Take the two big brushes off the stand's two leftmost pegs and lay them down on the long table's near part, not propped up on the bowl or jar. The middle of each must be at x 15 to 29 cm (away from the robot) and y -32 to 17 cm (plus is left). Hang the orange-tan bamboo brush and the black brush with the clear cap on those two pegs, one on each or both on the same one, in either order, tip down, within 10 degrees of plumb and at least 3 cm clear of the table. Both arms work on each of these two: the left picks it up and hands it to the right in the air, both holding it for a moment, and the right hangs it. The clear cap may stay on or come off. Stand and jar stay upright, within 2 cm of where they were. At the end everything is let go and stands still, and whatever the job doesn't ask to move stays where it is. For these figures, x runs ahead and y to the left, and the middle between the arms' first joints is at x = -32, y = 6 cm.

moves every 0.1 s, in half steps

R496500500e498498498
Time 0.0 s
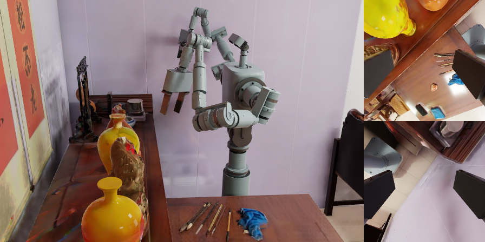C519 R506600836475597500434483573088e557572902 L487615612472596496558520579088e519607561

R484500501500508500500e494492495
R470498497500516502500e489484491
R454500496502524504500e483478484
R440502497501530506500e478470480
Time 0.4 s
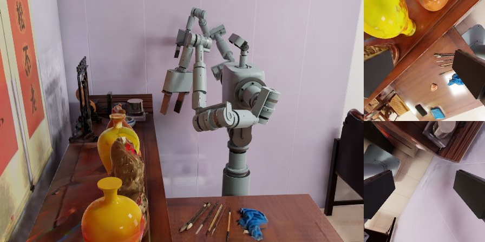C519 R499600835472596503445481581088e554569899 L487615612472596496558520579088e519607561

R426502495501534506500e472466473
R412504496503540510500e467460467
R402506497505542512500e461458460
R392508500505544516500e456458456
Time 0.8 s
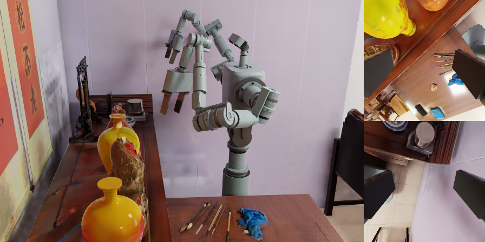C519 R479601834466593514474477594088e547561892 L487615612472596496558520579088e519607561

R383510502506546521500e450458449
R375510501510546527500e447456441
R369510500509544531500e442458435
R367508500511542535500e438464428
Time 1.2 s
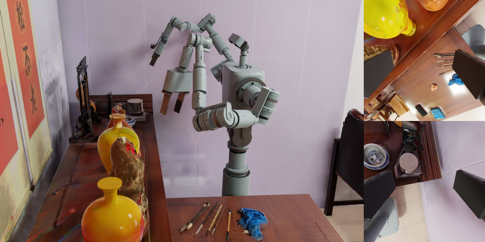C519 R452602833453583532514472595088e536552879 L487615612472596496559520579088e519607561

R366504498511536539500e436468424
R363502488512530541500e435474418
R365500480512524545500e432480412
R369498464512514547500e436486410
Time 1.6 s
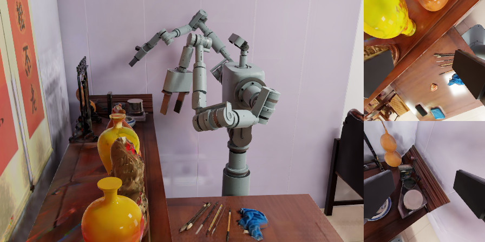C519 R422602829437561547542476587088e522547862 L487615612472596496559520579088e519607561

R372494450510506547500e436494406
R381496433508498547500e440500406
R393498416508492545500e442506404
R401502397506484541500e444512403
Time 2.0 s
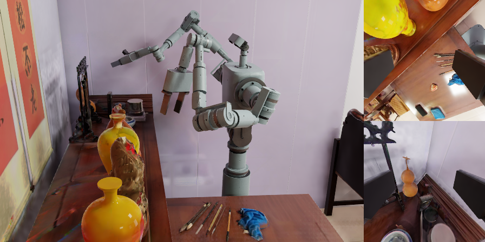C519 R397601812418533547546489588088e510547842 L487615612472596496559520579088e519607561

R414506386505478539500e452518407
R425514371505472535500e456522408
R440522362503468528500e462524410
R456528362502468522500e469526417
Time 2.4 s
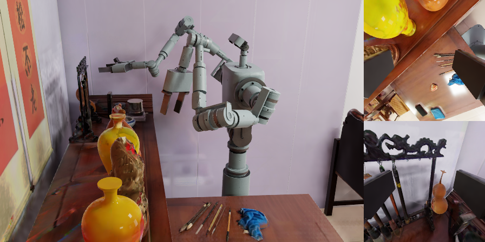C519 R382604783404512527527499596088e502551823 L487615612472596496559520579088e519607561

R468534359502466518500e473528421
R484538368501468514500e478528430
R491540375501470510500e484526434
R500540390501472506500e487524445
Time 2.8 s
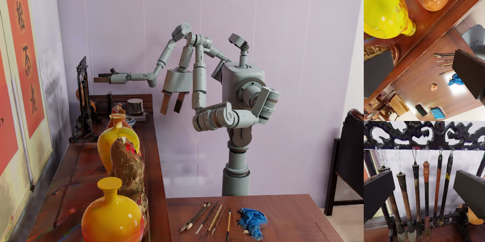C519 R379613755400503503503501600088e497556808 L487615612472596496559520579088e519607561

R504536406501476506500e490522455
R505530426502482504500e493518463
R505522446502486502500e496512474
R502508472500492502500e499506488
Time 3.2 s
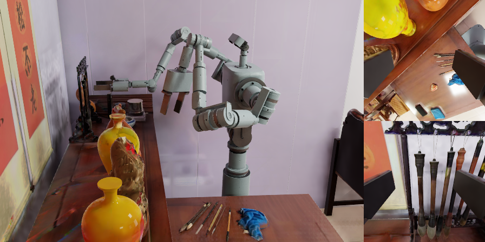C519 R381619741400501490490501600088e496560801 L487615612472596496559520579088e519607561

R499500492e498502496
R498496500
R498496502
R496496502
R496496504
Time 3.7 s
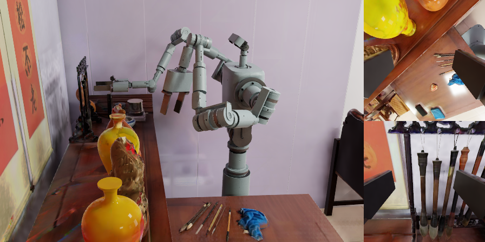C519 R380619740401501490490501599088e496560801 L487615612472596496559520579088e519607561

R498496504
hold
hold
R494502499500500500493
R490508499500500500493
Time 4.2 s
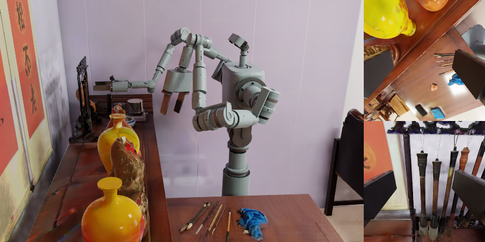C519 R380619740401500490490501599083e495561801 L487615612472596496559520579088e519607561

R486510499500500500482
R484512499502500500483
R484512499502500500494
R490510499
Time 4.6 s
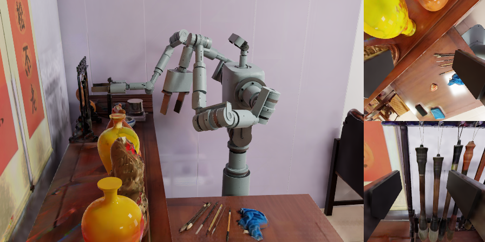C519 R376621740401500490490501599066e494563800 L487615612472596496559520579088e519607561

R492508499500500500484
R490508499500500500484
R490508499500500500494
R490508499
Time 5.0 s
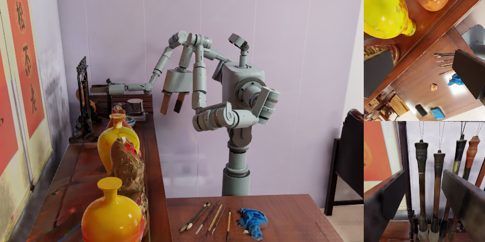C519 R375623739401501490490501599051e493565800 L487615612472596496559520579088e519607561

R492508499
R494508499500500500484
R492506499500500500484e501502488
R492506499500500500494e501502488
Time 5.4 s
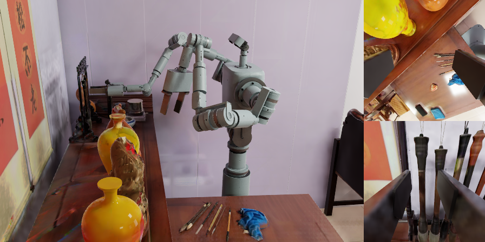C519 R373624739401500490490500599036e492566798 L487615612472596496559520579088e519607561

R496504498
R496504500
R494502499
R496504500
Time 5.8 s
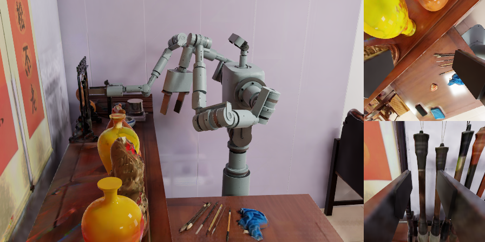C519 R372625739401501490490500599036e492567798 L487615612472596496559520579088e519607561

R496504500
R496502500
R496502500
R496502500500500500492
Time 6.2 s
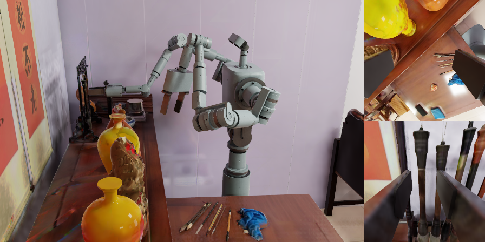C519 R371625739401500490490500599035e491568798 L487615612472596496559520579088e519607561

R498504500500500500492
R498504500
R496502500
R496502500
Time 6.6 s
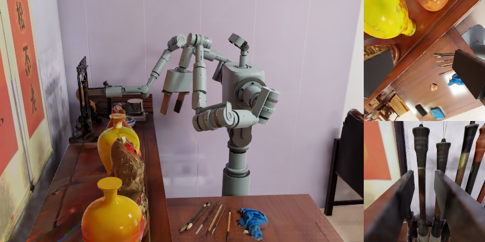C519 R370626739401501490490501599028e491569797 L487615612472596496559520579088e519607561

R496504500
R496502500
hold
hold
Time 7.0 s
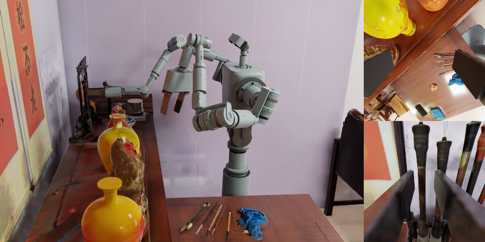C519 R370626739401501490490501599028e491570797 L487615612472596496559520579088e519607561

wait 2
R496502500
R494502499
R490500499
R486498497
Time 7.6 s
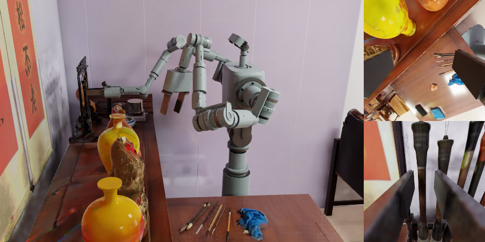C519 R368626738401500490490501599028e490570797 L487615612472596496559520579088e519607561

R486500497
R492500499
R494500501
R492500499
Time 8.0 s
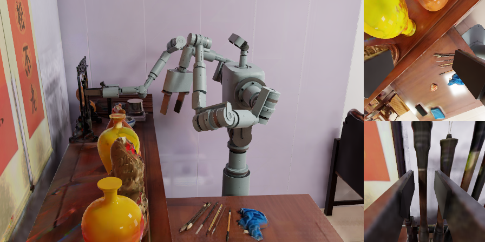C519 R366626738401500489489501599028e490572797 L487615612472596496559520579088e519607561

R490500499
R492500499
R494500499e503500490
R494500499e503500488
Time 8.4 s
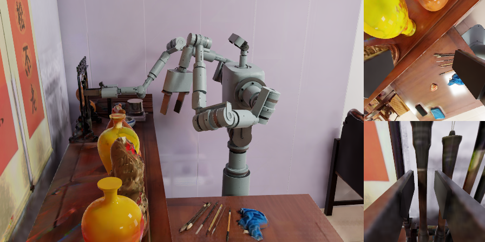C519 R364627738401501489489500599028e490572796 L487615612472596496559520579088e519607561

R494498497
R494500499
R498500500500500500472
R500500500500500500472
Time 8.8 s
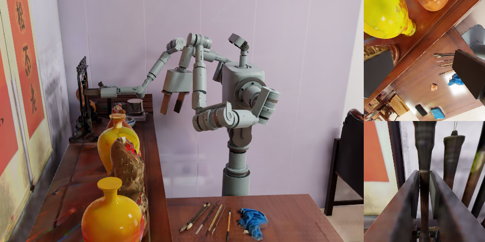C519 R364627738401500489489500599013e490573795 L487615612472596496559520579088e519607561

R500500500500500500488
R500500500500500500488
R500498500500500500488
R498494500
R496488498
R500490498
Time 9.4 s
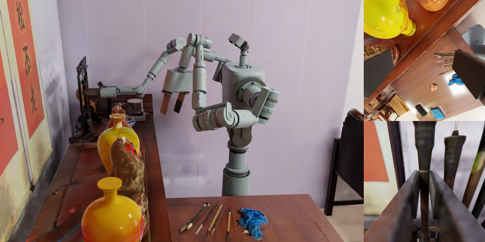C519 R363626737401501489489501599013e490572795 L487615612472596496559520579088e519607561

R506492501
R504496500
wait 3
Re500500500
R500500500502500500490e500500500
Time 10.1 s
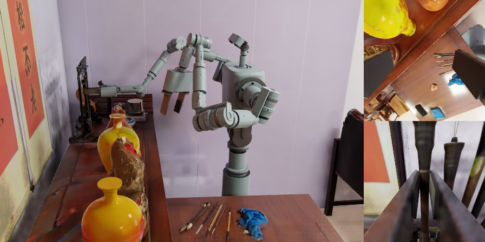C519 R364625737401501489489500599013e490571795 L487615612472596496559520579088e519607561

Re500500500
Re500500500
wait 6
R502500500
R504500500
R504500500
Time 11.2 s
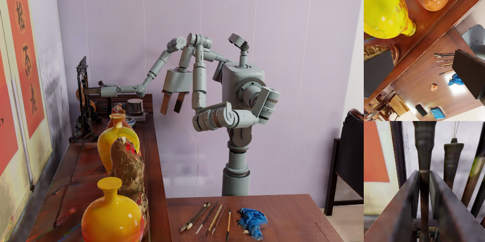C519 R364625737401501489489499599013e490571795 L487615612472596496559520579088e519607561

R506500501
R506500501
R504498498
R504500500
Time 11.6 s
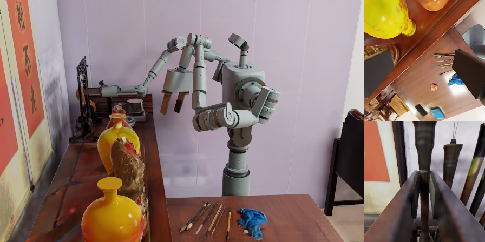C519 R365625737401501489489499599013e491571795 L487615612472596496559520579088e519607561

R506500501
hold
hold
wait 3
R506498501
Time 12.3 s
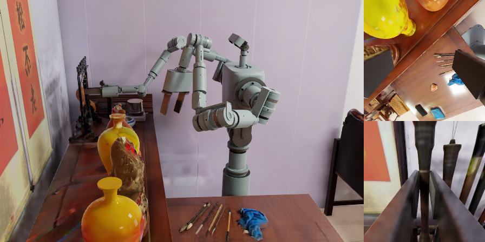C519 R366625737401501489489499599013e491570795 L487615612472596496559520579088e519607561

R512498501
R518492502
R522488502500500498490
R524484504
